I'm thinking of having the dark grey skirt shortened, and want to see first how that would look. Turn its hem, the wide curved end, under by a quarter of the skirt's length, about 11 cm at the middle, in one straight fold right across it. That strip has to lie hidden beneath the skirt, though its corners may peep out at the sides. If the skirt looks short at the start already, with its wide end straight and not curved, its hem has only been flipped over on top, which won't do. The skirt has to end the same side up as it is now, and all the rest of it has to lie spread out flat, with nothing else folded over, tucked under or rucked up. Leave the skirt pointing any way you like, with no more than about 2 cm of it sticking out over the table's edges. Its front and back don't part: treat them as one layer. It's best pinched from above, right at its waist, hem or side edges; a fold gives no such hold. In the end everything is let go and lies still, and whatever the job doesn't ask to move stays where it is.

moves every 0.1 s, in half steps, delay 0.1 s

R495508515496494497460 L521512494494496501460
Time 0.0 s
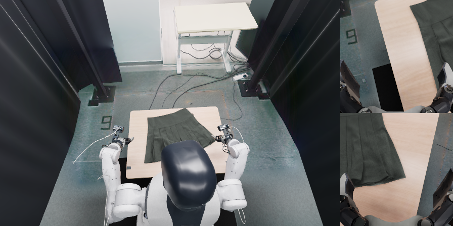C558 R588808399473557577595501533127e583805285 L418798392516557580598502479126e423791269

R489516530493486495460 L543524485487492502460
R485526538493484495460 L564538483484494499460
R487530538493484495460e549486535 L564546483484496499460
R488532536490486496460e551482531 L560546482486496500460
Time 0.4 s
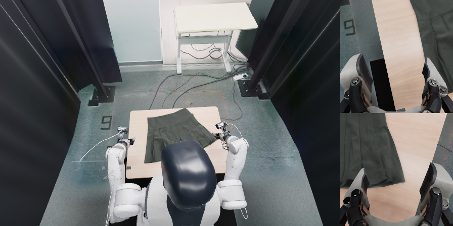C558 R586813406467562572591500542071e587804291 L427805389510565575599502485069e427792269

R490536533491486494472 L558550482488496500473
R488538532493486495488 L556556483486494500489
R491538531493488495500 L554556483486494498500
R491538531492488497500e529482533 L551558485486496498500e515504495
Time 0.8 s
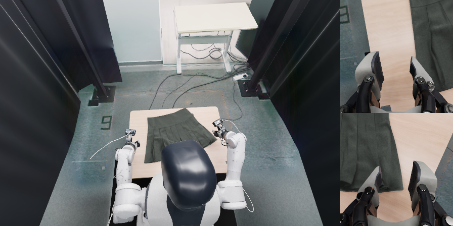C558 R584820412463567565587499550043e593800298 L436814386506572569600501490043e432794268

R489540529492486497500e533480532 L546562484486496500500e513502496
R494540523493488495500 L541558485486496502500
R493526515494492497500 L530538491490498498500
R496520511496492497500 L523532494492498499500
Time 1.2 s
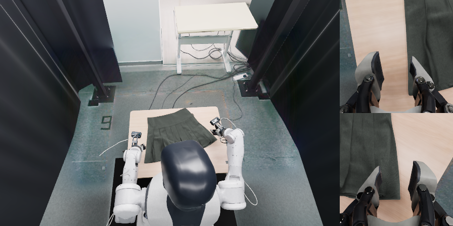C558 R582827417460570559582500557043e597797304 L444825383504578563600500493043e435795267

R498522512496492497500 L517530497494496501500
R498524510494494497500e524484516 L521532496492496499500
R497518508496494497500e526484513 L517524497494496499500
R501516504497494495500 L513520498494498499500
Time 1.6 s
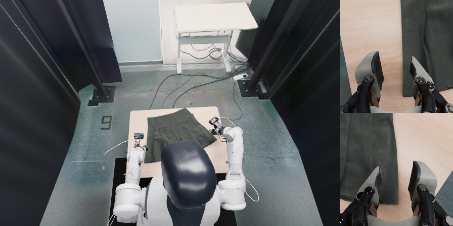C558 R581831419458572555580500560043e599796307 L446830382502580560600500497043e437795268

R499514504496496497500 L513516498
R499510506498496500500 L509514497496498499500
R499508504e517488507 L509512497
R499510504498496498500e521486506 L511514498496498501500e493500505
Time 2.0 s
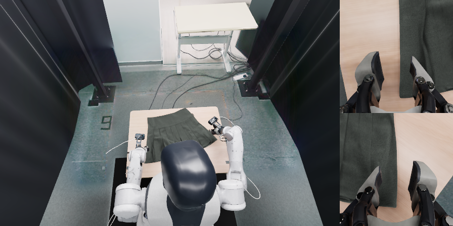C558 R581833420457573553578501563043e601794309 L447833381501582557600500498043e438795269

R502512502497496495500 L510514500e493500507
R498506502 L506508501
hold
hold
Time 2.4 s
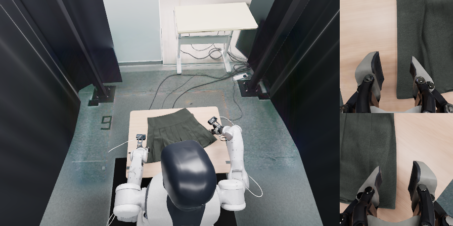C558 R581834420457574552577500564043e602792310 L449835381501583556600500498043e438795269

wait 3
R497516506 L499516506
R492528511 L500528512
R486532512 L500532510
R491518506 L503518507
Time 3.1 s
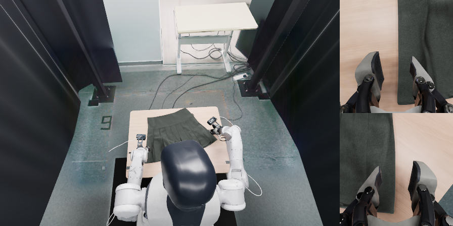C558 R580838422458575551577500564043e602792311 L448839383500582557600501499043e438795270

R493514505e513492504 L504514503
R495514505e516490503 L506514503
R500518502 L504516503
R498514502 L504512503
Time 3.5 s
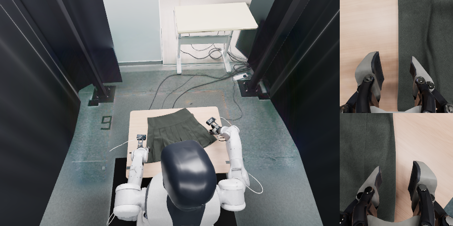C558 R579841423457575551577500564043e603791312 L448842384500583556600501499043e438795271

R498512502 L504512501
R496512501 L504514501
R496514499 L504514501
R496510501e512492502 L504512499
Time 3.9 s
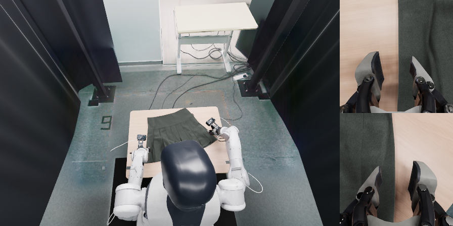C558 R579843423458575551577500564043e603791312 L448844384500583556600501499043e438796271

R496506499500500502460e512492500 L504506499498500498460
R502502498500498500460 L504502499498500498460
R500500500500500500470 L502500500500500500471
R506500503500502498490 L496500499500500502490
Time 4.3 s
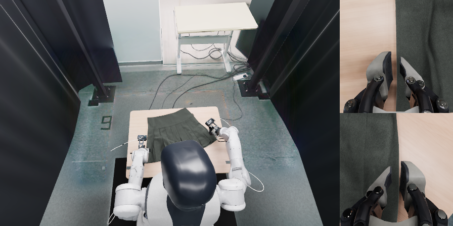C558 R578844423456574551576501565009e604790312 L449845384501583556600500498009e439796271

R506500503500502498492 L494500499500500500492
R506498503500500498492 L494500499500500500492
R506498503500500500492 L494500499500498502492
R506500501 L494500499
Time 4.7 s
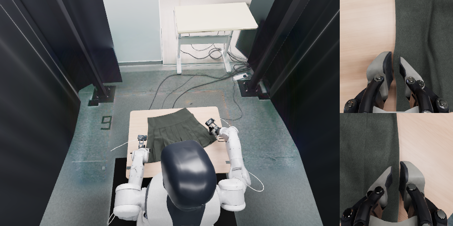C558 R578844423456574551576500565009e604790312 L450845384502583556600500498009e439796271

R506502499 L494500499
R506502499 L494500499
R506502501 L494500499
R506500501 L494500499
R506500501 L494500499
R506500499 L494500499
R506500499 L494500499
R506500501 L494502499
R506500501 L494500499
R506500501 L494500499
R506500501 L494500499
R506500501 L494502499
R506482501502502498492 L492482501
R508462503504502501492 L491462503504500503492
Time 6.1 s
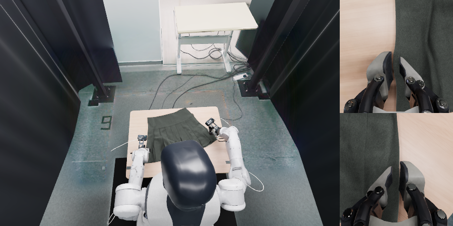C558 R578843423456574551576500565009e604790312 L450844384501583556600500498009e439796271

R506434511508502501492 L488434510508500503492
R505422515510502502492 L486422512510498504492
R502414521510500502492 L482416519510498504492
R502414525510500502492 L484416524510498504492
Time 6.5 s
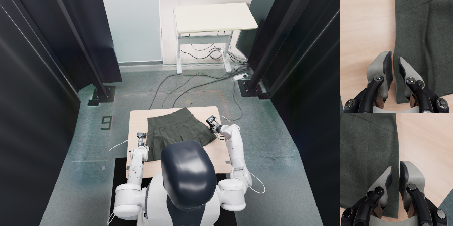C558 R577830425455571554576499565009e606789312 L449830386501580560600501498009e438795273

R501412529510502500492 L481414529511498504492
R501416529510502500492 L481416529511498504492
R498416532510502502492 L480416531510498504492
R500416535510502502492 L480416535510500504492
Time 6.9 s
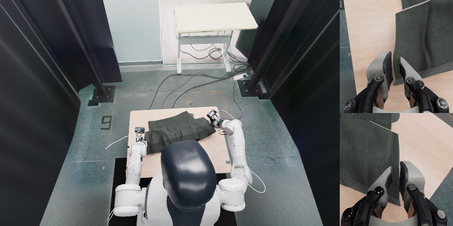C558 R576814430454567558576496565009e606787316 L448815391500577564600502498009e437795278

R502446523508502501492 L482446523507500505492
R504478511 L486478510
R506498501 L488498500
R508500501 L490498500
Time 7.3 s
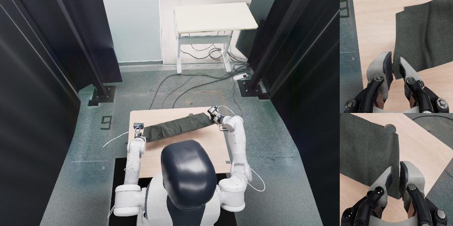C558 R575807432453565560576495564009e606785318 L447808394499575567600503497009e436795282

R508500501 L490500500
R508498501 L490500500
R508498501 L490498500
R508498503 L490498500
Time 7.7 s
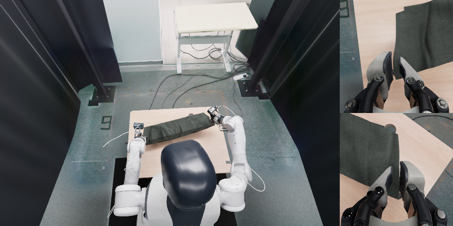C558 R575807432453565560576495564009e606785318 L447808394499575567600503497009e436795283

R508498503 L490500500
R508500501 L490500500
R508500501 L490500500
R508500501 L490498500
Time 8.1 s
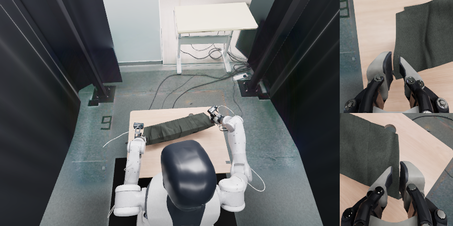C558 R575807432453565561576495564009e606785318 L447808394499575567600503497009e436795282

R508500501 L490498500
R508500501 L490500500
R508508487498502498492 L496508487
R511516473 L503518474498498502492
R518524454496500497492 L510526453
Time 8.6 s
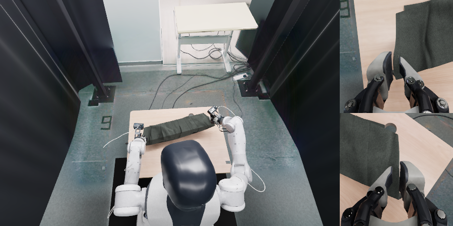C558 R575809430454565560577495564009e607786315 L447809392499575566600504498009e436795279

R523526441 L515526440496498499492
R525528437496502497492 L518528434
R523530437 L515528436
R523536441496500499492 L515538440496500499492e493490436
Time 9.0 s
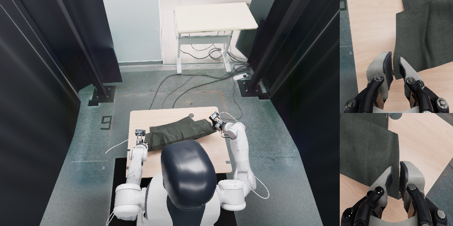C558 R579814418455567559577496564009e611789305 L451814380499576565600503498009e437795268

R522546445494500499492 L512546443492500499492e492488444
R517558458492500497492 L508558455492500499492
R513564470492502497492 L506564467492500499492
R509542483494502497492 L502548478492500501492
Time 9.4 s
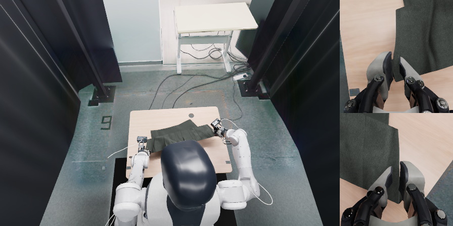C558 R582823410455569557577497564009e613790297 L453823373500577563600502498009e436793259

R507548485492500497492 L500550480490500500491
R506548489492500497492 L498550486492498499492
R506546491494502499492 L498546487494498499492
R505526495 L497528491
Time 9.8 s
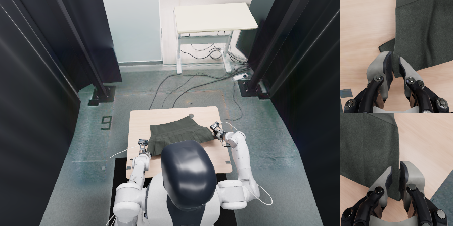C558 R582831408456572554577499564009e613791296 L454832370501580559600500498009e437793257

R505522497496500499492 L495524493496500501492
R504522499 L497524495
R504524499 L497524495496498499492
R504514499 L496516497
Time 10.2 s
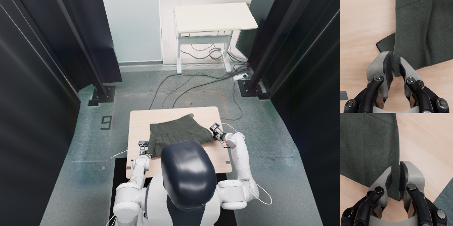C558 R582835407456573553576499565009e612791296 L454836369501582558600500498009e437793256

R502512498498502500492 L494514497
R502514500 L494514499
R502516500496500499492 L494516497498500502492
R502516498 L495518495
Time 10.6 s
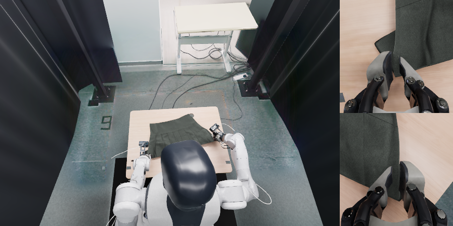C558 R583838407456574552577500564009e612792296 L454838369501582557600500498009e437793256

R504514501 L494518497
R504510501500502498522 L494512497498498500522
R504504501500502498522 L494508497498498500522
R498500500500500500518e508494499 L498504498498500500517
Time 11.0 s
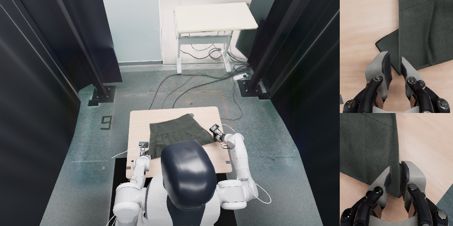C558 R584840407458575552578499563026e611792296 L453840369500582557600501499026e437793256

R490500496e506496501 L507502497
R489500496 L506500499
R490500498 L506500499
R496500499 L506500499
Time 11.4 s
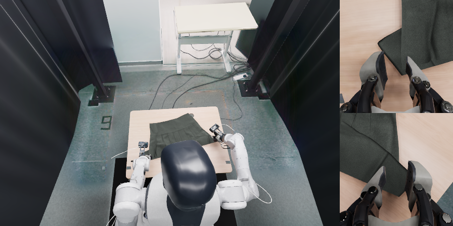C558 R583839407458574552577499564030e612791296 L453840369500583556600500499029e437793256

L504500501
hold
hold
hold
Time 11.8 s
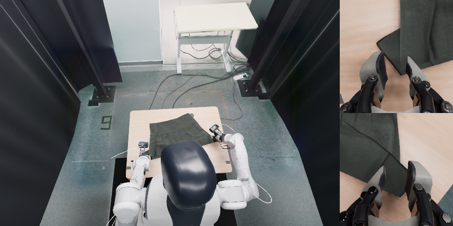C558 R583840407458574552577500564030e613791295 L453840369501583556600500498029e437793256

R500472498 L498472500
R503444496502502502500 L496444499502502500500
R513414484508512503540 L477410504516506499540
R522402469511522506540 L460396499525510498540
R524416454517526509540 L439414491530512501540
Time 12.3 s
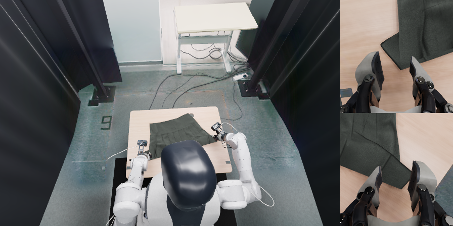C558 R585824404460571558582500557061e614790289 L451825368505578562600499493061e433790253

R530436446519530509540 L435432491535516500540
R522468453511524506540 L444468486524510500540
R514486468508516503539 L455488488514504502539
R509494481506510503524 L475496492508504501523
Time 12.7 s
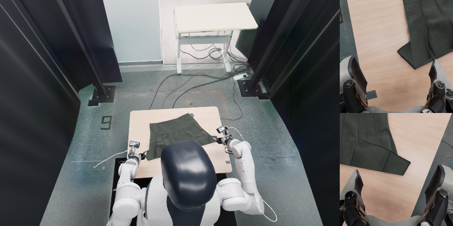C558 R589815396467563571590499543116e614791275 L442816367512565575599500484116e427784243

R509496485504508503511 L479496494508504501510
R508496487504508503500 L481498495506502501500
R506496487504508503500 L481500495506502501500
R508496487504508503500 L483498495506502499500
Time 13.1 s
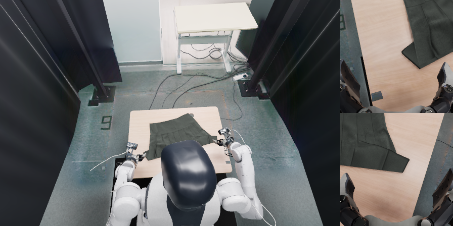C558 R590815393470560574593500538126e611792270 L439815367514560579598501481125e426782239

R508496489504508503500 L481498495506502499500
R505498493 L487500496
R501500496 L492502497
L496502499
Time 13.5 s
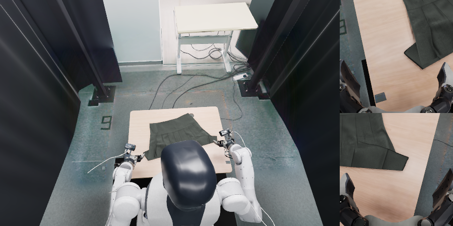C558 R591814392472559576594501535126e610793267 L437814366516558580598501480125e426780237

L496502499
hold
hold
hold
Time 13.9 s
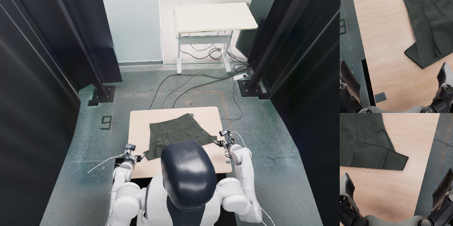C558 R591814392472559576594501535126e610793267 L437815366516558580598501480125e426780237

hold
hold
hold
hold
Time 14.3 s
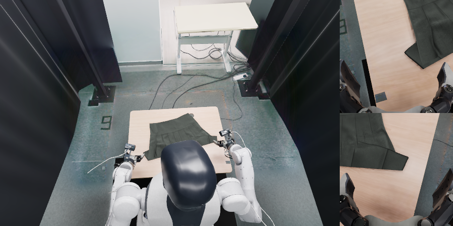C558 R591814392472559576594501534126e610793267 L437815366515558580598501480125e426780237

hold
hold
hold
hold
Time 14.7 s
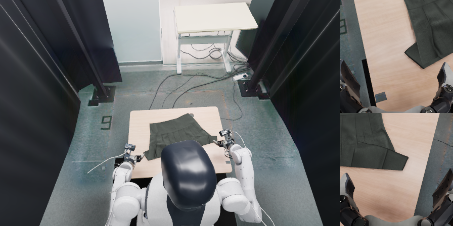C558 R591814392472559576594501534126e610793267 L437815366515558580598501480125e426780237

done
